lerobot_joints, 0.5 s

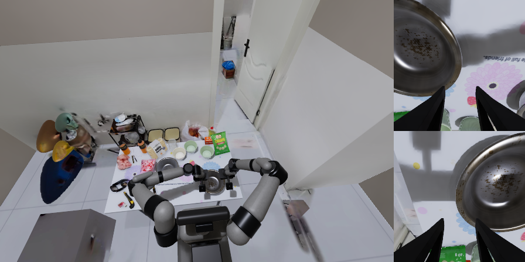R joints -103 43 -125 -101 -38 -23 -24, 321 -198 117, 11 0 -99, 1 100 0, 39. L joints -56 36 -76 -120 -46 -12 -79, 327 -22 119, 13 1 -99, 0 100 1, 38. Camera -105 17 1197, 63 -4 -78, -10 -99 -3
{"right_j1.pos": -102.7, "right_j2.pos": 42.9, "right_j3.pos": -125.2, "right_j4.pos": -101.0, "right_j5.pos": -38.3, "right_j6.pos": -22.7, "right_j7.pos": -24.1, "right_grip.pos": 43, "left_j1.pos": -56.2, "left_j2.pos": 36.0, "left_j3.pos": -76.4, "left_j4.pos": -119.5, "left_j5.pos": -45.6, "left_j6.pos": -12.4, "left_j7.pos": -79.1, "left_grip.pos": 42}

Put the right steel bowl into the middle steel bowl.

{"right_j1.pos": -95.4, "right_j2.pos": 46.0, "right_j3.pos": -120.5, "right_j4.pos": -101.5, "right_j5.pos": -43.3, "right_j6.pos": -21.2, "right_j7.pos": -27.3, "right_grip.pos": 44, "left_j1.pos": -53.4, "left_j2.pos": 34.6, "left_j3.pos": -78.3, "left_j4.pos": -117.5, "left_j5.pos": -49.5, "left_j6.pos": -11.5, "left_j7.pos": -77.5, "left_grip.pos": 44}
